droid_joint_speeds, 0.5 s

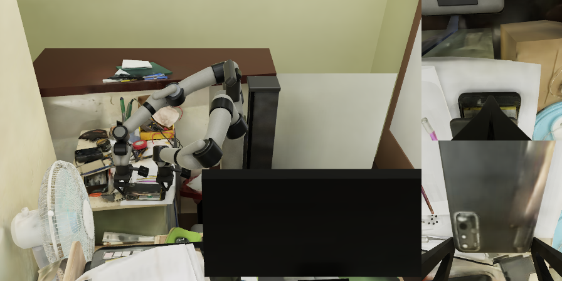R joints -79 -21 -98 -30 -9 -43 -56, 497 141 37, 1 -2 -100, 1 100 -2, 76. L joints -62 71 -80 -128 -46 -36 -60, 317 155 37, 0 1 -100, 3 100 1, 0. Torso joints 520. Base. Camera 146 1550 1245, -1 -83 -56, -100 2 0

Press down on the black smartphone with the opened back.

[0.03, -0.02, 0.01, 0.03, -0.03, 0.00, 0.01, 0.27, 0.00, 0.00, 0.00, 0.00, 0.00, 0.00, 0.00, 1.00, 0.000, 0.000, 0.000, 0.000]
